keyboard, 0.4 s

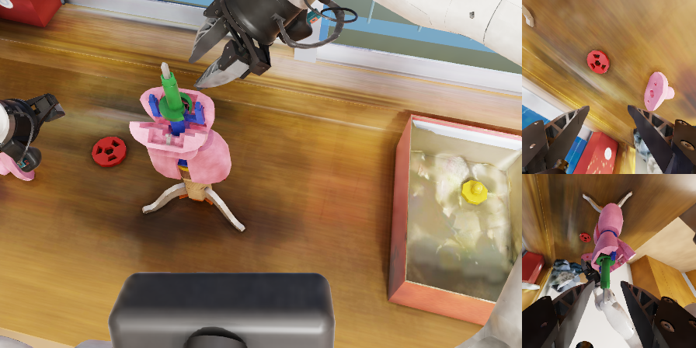R -87 482 433, -69 71 -16, 25 2 -97, 45. L -396 711 506, 2 83 56, -85 31 -42, 66. Camera 854, -1 87 49, 100 1 0

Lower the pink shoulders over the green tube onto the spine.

L> a16 f16 s7 i2 q2 j1
